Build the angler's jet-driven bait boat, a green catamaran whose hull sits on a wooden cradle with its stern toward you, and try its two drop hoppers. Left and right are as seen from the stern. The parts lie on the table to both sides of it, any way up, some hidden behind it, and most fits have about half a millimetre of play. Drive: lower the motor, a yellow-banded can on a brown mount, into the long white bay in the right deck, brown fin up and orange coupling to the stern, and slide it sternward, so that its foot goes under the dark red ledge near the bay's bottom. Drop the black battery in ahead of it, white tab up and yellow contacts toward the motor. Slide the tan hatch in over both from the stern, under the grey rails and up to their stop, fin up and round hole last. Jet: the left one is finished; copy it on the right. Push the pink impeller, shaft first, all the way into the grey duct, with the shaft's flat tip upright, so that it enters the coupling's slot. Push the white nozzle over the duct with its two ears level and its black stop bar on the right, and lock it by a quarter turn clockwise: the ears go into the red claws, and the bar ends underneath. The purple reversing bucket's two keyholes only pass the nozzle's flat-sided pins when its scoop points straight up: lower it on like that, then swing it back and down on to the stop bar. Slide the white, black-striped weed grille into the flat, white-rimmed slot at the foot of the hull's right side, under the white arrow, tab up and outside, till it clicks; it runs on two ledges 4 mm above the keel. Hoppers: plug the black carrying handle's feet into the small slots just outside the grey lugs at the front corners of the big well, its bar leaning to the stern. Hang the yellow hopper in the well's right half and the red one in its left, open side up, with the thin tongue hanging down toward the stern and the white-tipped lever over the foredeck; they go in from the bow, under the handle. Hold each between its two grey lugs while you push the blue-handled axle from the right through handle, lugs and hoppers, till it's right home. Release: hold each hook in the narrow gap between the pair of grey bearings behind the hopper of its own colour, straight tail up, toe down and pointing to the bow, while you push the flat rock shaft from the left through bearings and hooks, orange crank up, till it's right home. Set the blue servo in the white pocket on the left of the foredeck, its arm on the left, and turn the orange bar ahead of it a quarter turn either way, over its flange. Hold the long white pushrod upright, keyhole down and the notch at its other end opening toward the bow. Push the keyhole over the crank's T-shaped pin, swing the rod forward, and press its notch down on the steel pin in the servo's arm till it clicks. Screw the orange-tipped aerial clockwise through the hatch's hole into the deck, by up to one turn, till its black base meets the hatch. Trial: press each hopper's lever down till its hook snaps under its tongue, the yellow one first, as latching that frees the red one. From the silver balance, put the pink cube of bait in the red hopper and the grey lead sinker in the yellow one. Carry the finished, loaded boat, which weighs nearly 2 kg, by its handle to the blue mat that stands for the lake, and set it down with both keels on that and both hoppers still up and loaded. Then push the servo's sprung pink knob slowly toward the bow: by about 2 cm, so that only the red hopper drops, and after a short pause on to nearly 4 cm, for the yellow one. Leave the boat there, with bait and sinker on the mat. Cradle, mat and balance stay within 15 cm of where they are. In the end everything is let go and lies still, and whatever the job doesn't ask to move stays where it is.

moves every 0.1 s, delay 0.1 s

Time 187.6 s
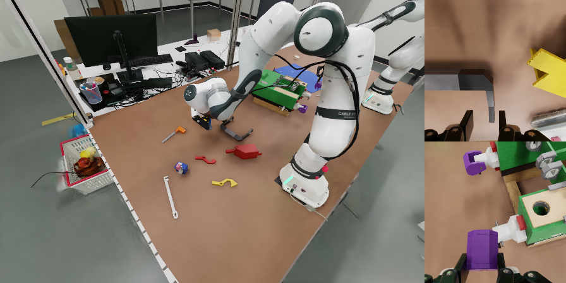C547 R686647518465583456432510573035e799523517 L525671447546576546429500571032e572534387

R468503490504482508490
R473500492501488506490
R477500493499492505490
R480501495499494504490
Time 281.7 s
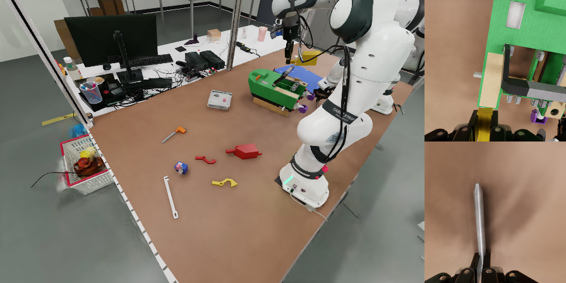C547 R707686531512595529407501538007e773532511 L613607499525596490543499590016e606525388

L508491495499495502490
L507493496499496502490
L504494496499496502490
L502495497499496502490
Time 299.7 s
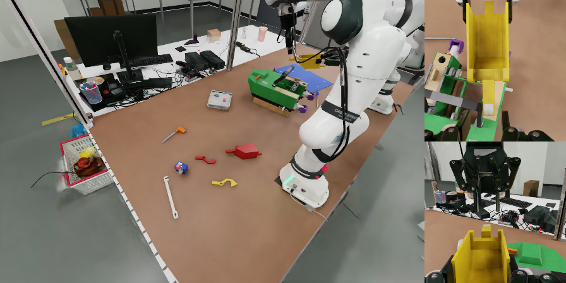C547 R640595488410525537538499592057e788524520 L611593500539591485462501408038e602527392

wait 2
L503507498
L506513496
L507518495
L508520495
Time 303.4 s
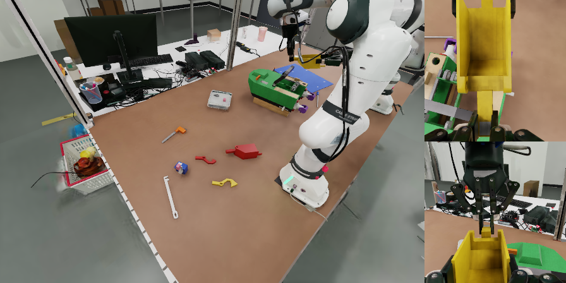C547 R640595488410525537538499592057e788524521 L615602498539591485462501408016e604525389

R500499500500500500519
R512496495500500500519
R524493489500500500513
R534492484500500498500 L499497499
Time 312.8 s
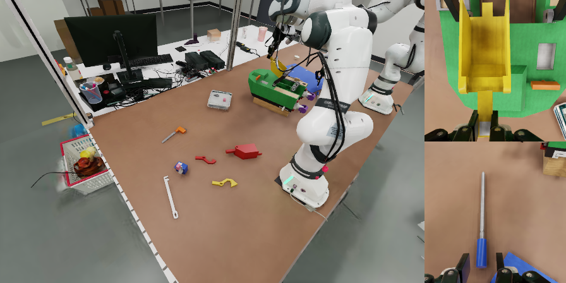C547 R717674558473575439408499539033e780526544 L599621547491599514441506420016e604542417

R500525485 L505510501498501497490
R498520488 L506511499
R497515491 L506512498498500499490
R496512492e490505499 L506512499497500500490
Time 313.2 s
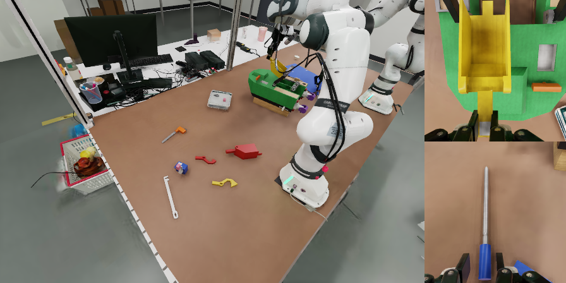C547 R717681554474575439408499539033e773529542 L599622547493599512440506420016e604543418

R497511493e492504500 L506511499497500500490
R497510493 L505510501
R498508496 L504507503498500501490
R499505498 L504507504498500502490
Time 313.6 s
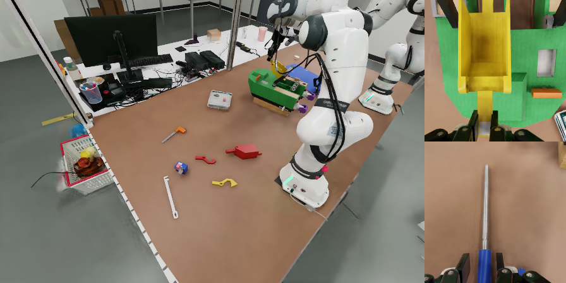C547 R716683551475575439407500538033e770530541 L601625547494599510440504420016e604544419

R499503500 L505508505497500503490
L504506506498500503490
L502505506499499503490
L499503505500499503490
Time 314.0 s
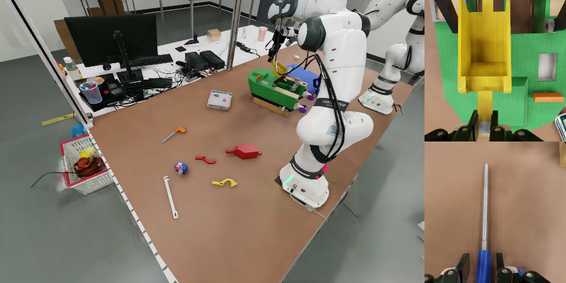C547 R716684551475575439407500538033e769531541 L603626547493600507439502421016e604546421

L497502504500499503490
L497502504500498503490
L497502504500498503490
L497502503500498503490
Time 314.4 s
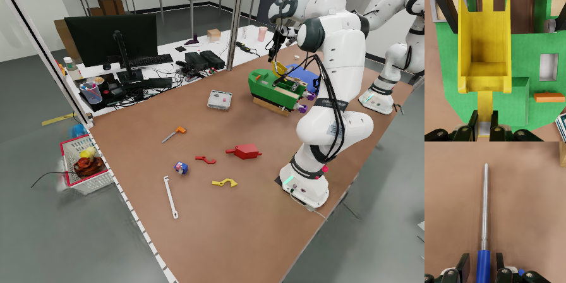C547 R716684551475575439407500538033e769531541 L603626547493600506439501421016e605547422

L497502503
L497502502
L498501502
hold
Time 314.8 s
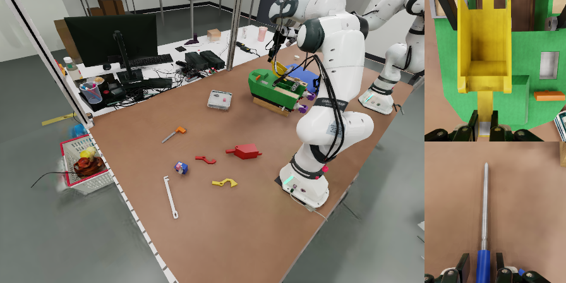C547 R716685551475575439407500538033e769531541 L602627548491599506440499420016e605548422

hold
hold
hold
L501499499
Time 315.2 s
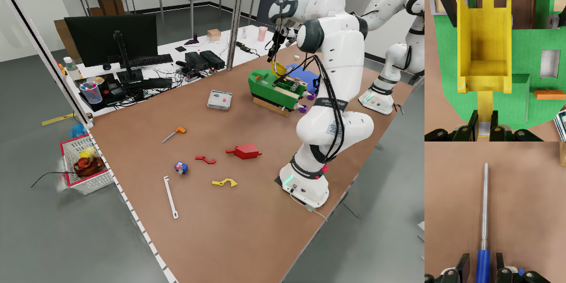C547 R716685551475575439407500538033e769531541 L602627548490599506441499420016e605548423

L501499499
L501499499
L501499499
L501499499
R500500500500500500467 L500497499502500499490
R500500500500500500467 L499496500504500499490
R500500500500500500469 L498496499507500499490
R500500500500500500480 L497498496509500498490
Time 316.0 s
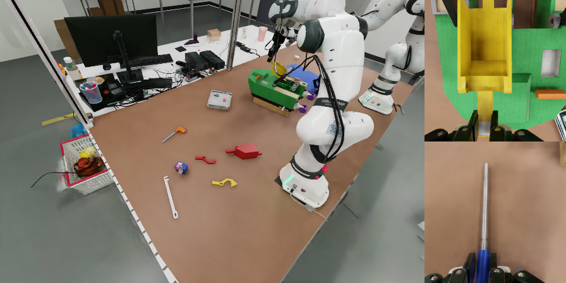C547 R716685551475575439407500538017e769531541 L602627549490599507441500420016e605548422

R501500500500500500485 L498498495508500498490
R501500500500500500485 L499498493506499498490
R501500500500500500485 L501498493503499498490
L502499492
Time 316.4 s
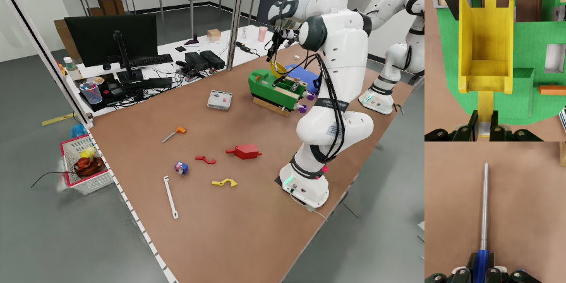C547 R716685551475575439407500538015e769531541 L601627549490599513440505420016e605545420

L502500493
L502500494
L502501494
L502501494
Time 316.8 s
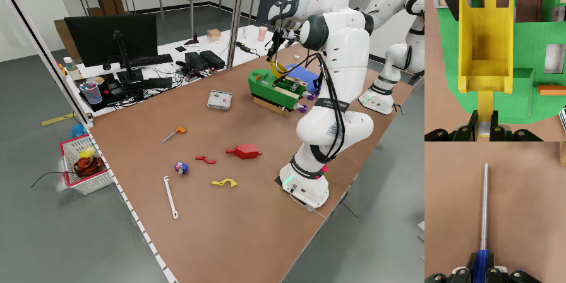C547 R716685551475575439407500538015e769531541 L601626549490599514441506420016e605544419

L502501496
L502501497
L502501499
hold
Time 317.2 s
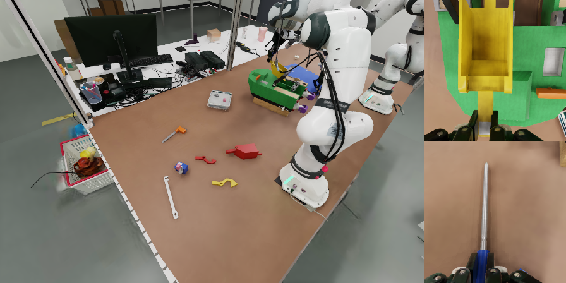C547 R716685551475575439407500538015e769531541 L601626548492599515441507419016e604543417

hold
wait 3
L500502501499500503490
L500503501498499505490
L502504501499499508490
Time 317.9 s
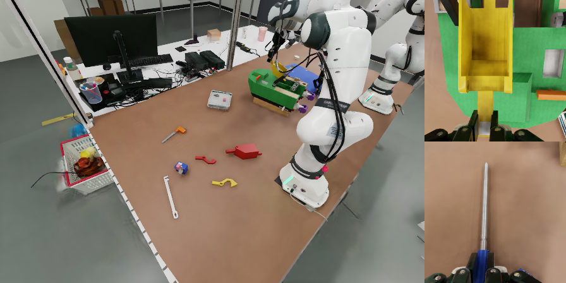C547 R716685551475575439407500538015e769531541 L601626547492599514441507419016e605543417

L503505501499499511490
L502505501499499510490
L500504502499499507490
L496503502499499505490
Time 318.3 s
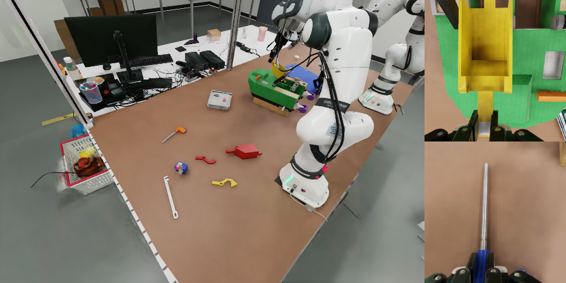C547 R716685551475575439407500538015e769531541 L603627547486598514441503419016e606543417

L493502503500499504490
L493502503500499504490
L494502503500499504490
L496502503500499503490
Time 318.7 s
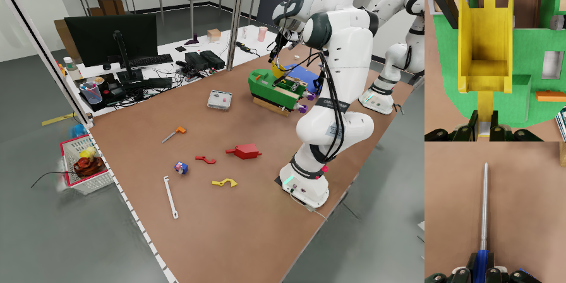C547 R716685551475575439407500538015e769531541 L603627547484598514441502419016e607543418

L496502503
L497501503
L497500502
L498500502
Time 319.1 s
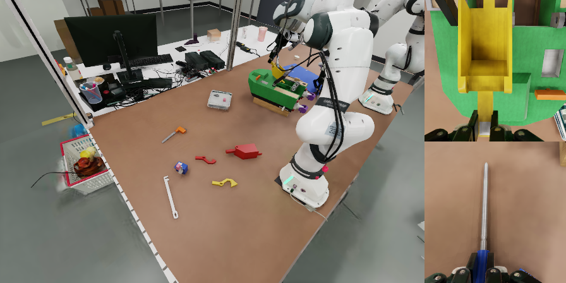C547 R716685551475575439407500538015e769531541 L602628547482597514442501419016e607543418

hold
hold
L502499500
L502499499
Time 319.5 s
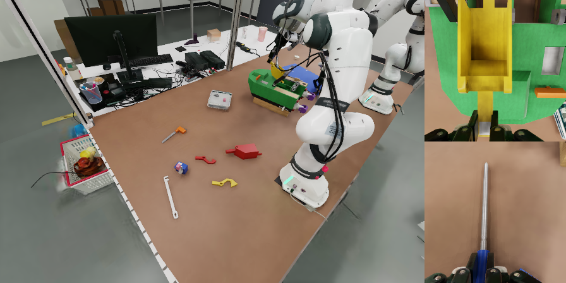C547 R716685551475575439407500538014e770531541 L602628548482597514442500418016e607544418

L502499499
L502499499
L502499499
L502500499
hold
R499486500 L507504495500501500490
R499472500 L512509491501501501490
R493459505500502500490 L517512487
R485448508500504501490 L520513483
R481446509499505501490 L519510483
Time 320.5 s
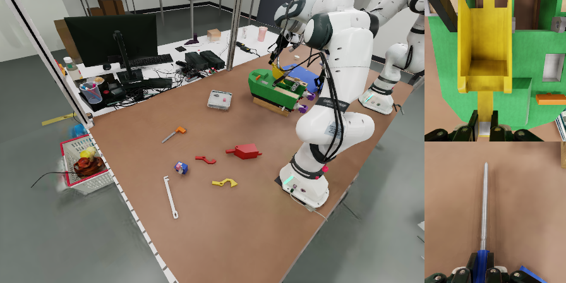C547 R717680552476576440407500537014e774529542 L605630546481597512441499419016e608543418

R477449513499505501490 L518508482
R474453516499505500490 L519508481
R472457520499505500490 L520509480
R468460524499505499490 L516514484501499498490
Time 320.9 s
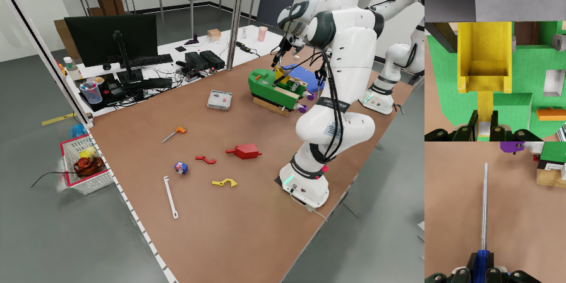C547 R711668556472576441409498541014e786524544 L610633543480597512441498419016e610542417

R466461526499504499490 L512519487501500497490
R466463526498504498490 L508523491500499496490
R465464527498504498490 L507527492500499495490
R465466528498504498490 L506531493499499495490
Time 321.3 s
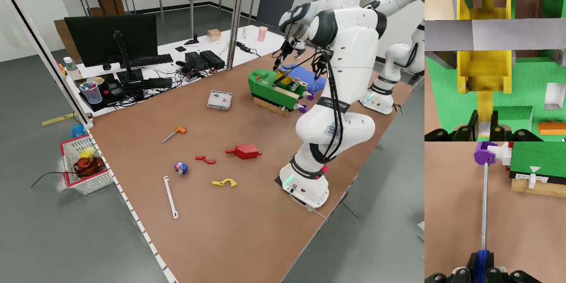C547 R703658563468576443411497545014e789524545 L613637541481597512440498420016e610541416

R466468529498503498490 L505530494499499494490
R465472531498503497490 L506523494500499495490
R463475532498503496490 L507516494500499495490
R463478531499503496490 L507510494501499496490
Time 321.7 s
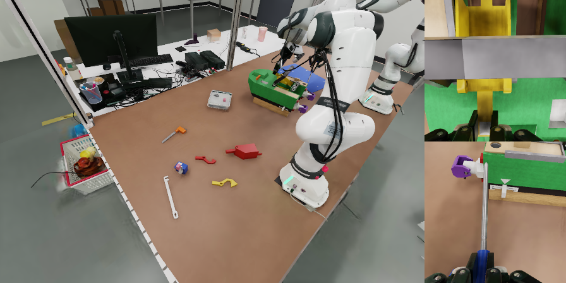C547 R693649570464574443413495549014e787524545 L614643539483598509440497420016e610543417

R461481531499503496490 L506507495501499496490
R459482530499503496490 L505505495501499497490
R457483529498503496490 L504504496502499497490
R453487528498504496490 L504504496502499497490
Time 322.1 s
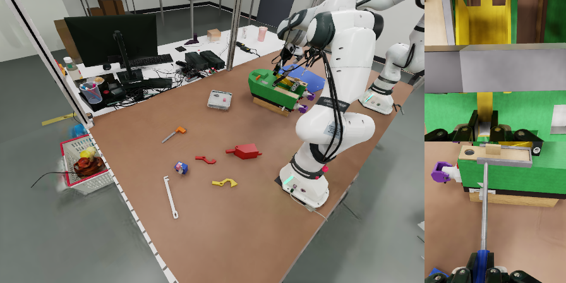C547 R684643579463575445415495552014e781526546 L615645539484598509440497420016e610543418

R450491526497504497490e458521509 L503504496502499497490
R451495523497504497490e459522510 L503503497502498497490
R462499515497503497490 L503502497501498497490
R468506506497503497490 L502499497
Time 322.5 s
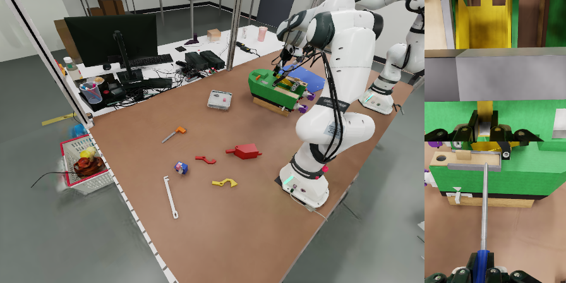C547 R674639585461575447417496555014e774529547 L615646539484598509440498420016e610543418

R472510498497502497490 L502497498
R473511493497502498490 L502497498
R476509494497502498490 L502497499
R479507494498502498490
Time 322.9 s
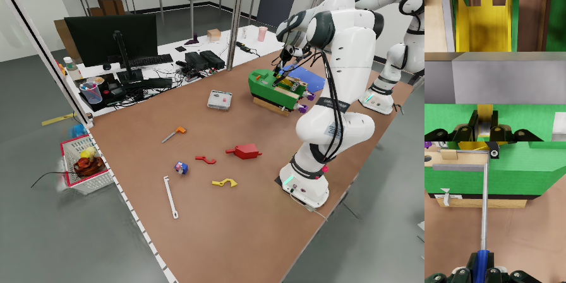C547 R667642586460575447418497557014e768533547 L616646538486599510441500419016e609542417

R481505495
R482504494
R482503493
R482503493
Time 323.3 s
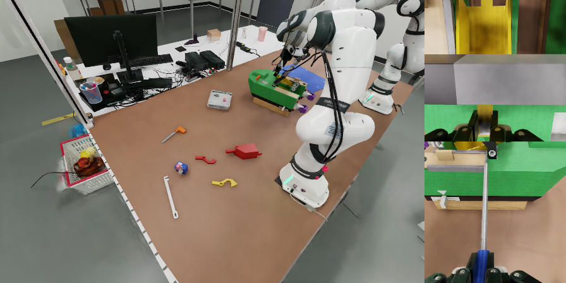C547 R665644584460574446418498557014e766534547 L616645538486599510441500419016e610542416

R482504492
R484503494
R485502495
R487501497
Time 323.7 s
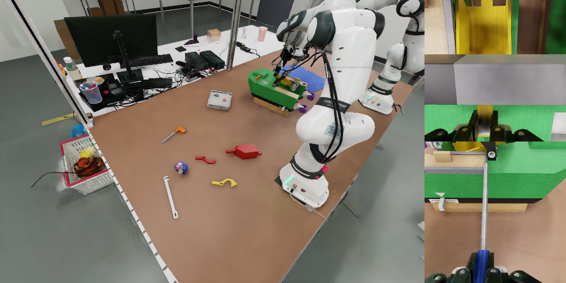C547 R663645583460574446418498557014e765534547 L616645538486599510441500419016e610542416

R487500498
R487500498
R487500498
R489501498
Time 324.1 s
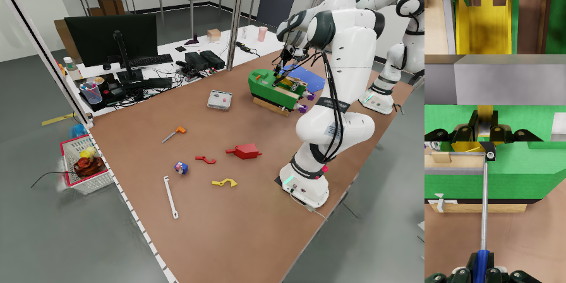C547 R662645582460574446418498558014e765535547 L616645538486599510441500419016e610542416

R493501499
R497501500
hold
hold
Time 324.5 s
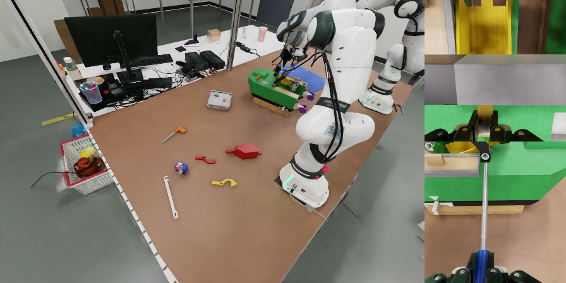C547 R660646582461575447419499558014e763536546 L616645538486599510441500419016e610542416

R502498500
R502498500
R502498499
R502498500
R502498499
R502498499
R502498499
R502498499 L499501501
R502498499 L498501502
R502498499 L498501502
R501498499 L498500502
R501498499 L498500502
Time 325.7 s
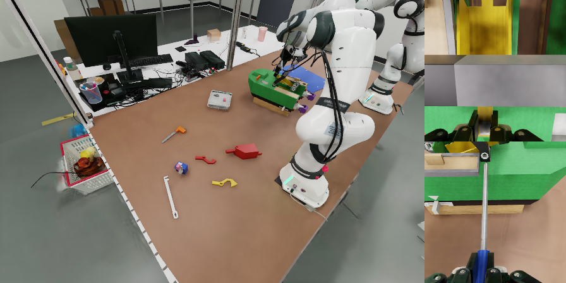C547 R660646582461575446419499558014e763536546 L616646538486599510441500419016e610542417

L498500501
L498499501
hold
hold
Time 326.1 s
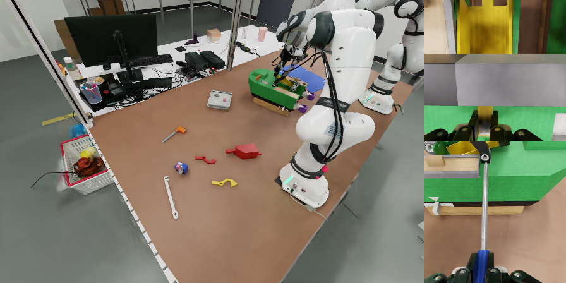C547 R660645582460574446419499558014e763536546 L616646538486599510441500419016e609542417

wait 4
R499502496
R497503494
R495504492
R493505491
R492504491
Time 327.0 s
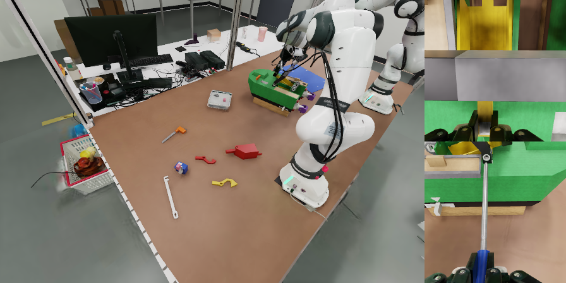C547 R660646581461574446419500558014e763536546 L615646538486599510442500419016e609542417

R491504491
R492504493
R493504496
R494504498
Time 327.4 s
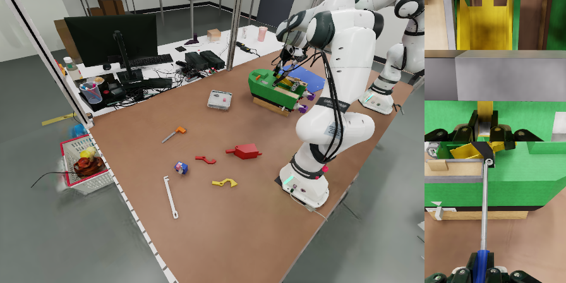C547 R659646578461574445418500557014e763536546 L615646538486599510442500419016e609542417

R495504500
R495504500
R495504500
R495504500
R496504500
